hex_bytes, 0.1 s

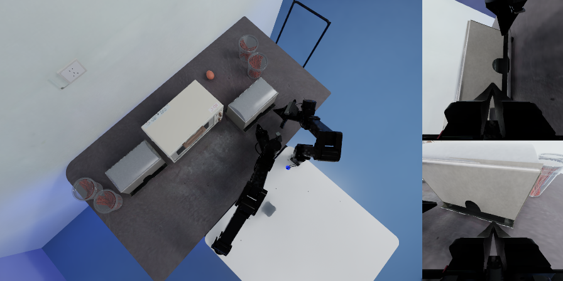R 347 1249 509, -75 50 43, 50 0 87, 0. L 246 1225 414, -18 29 94, 28 93 -23, 0. Camera 1314, 0 96 26, 100 0 0

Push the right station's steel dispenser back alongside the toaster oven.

82D80F84880D802805FFF7D87EB851800800800FFF
